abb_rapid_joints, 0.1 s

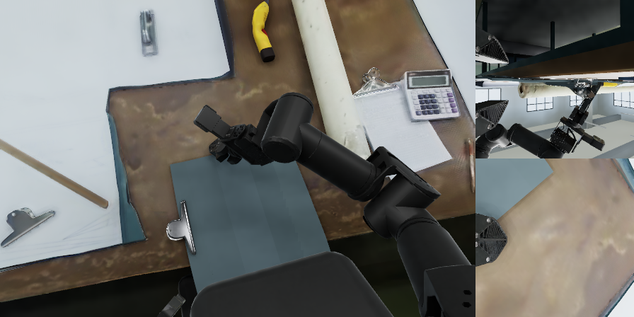R joints -39 -19 47 -102 -56 79 -18, 460 34 17, 33 38 -86, 76 -65 1, 0. L joints 61 32 3 -98 77 23 -66, 77 186 8, 65 -76 -1, 0 -1 100, 50. Camera 153 23 859, 29 -5 -95, -17 -98 0
T_ROB_R: MoveAbsJ [-39.4,-19.0,46.6,-101.7,-55.9,79.1,-17.6], vmax, fine, tool0;
T_ROB_R: g_MoveTo 0.0;
T_ROB_L: MoveAbsJ [60.8,32.0,3.1,-98.3,76.5,23.5,-65.6], vmax, fine, tool0;
T_ROB_L: g_MoveTo 50.3;

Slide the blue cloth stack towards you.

T_ROB_R: MoveAbsJ [-36.3,-19.3,45.4,-105.3,-58.4,80.9,-21.1], vmax, fine, tool0;
T_ROB_L: g_MoveTo 49.6;
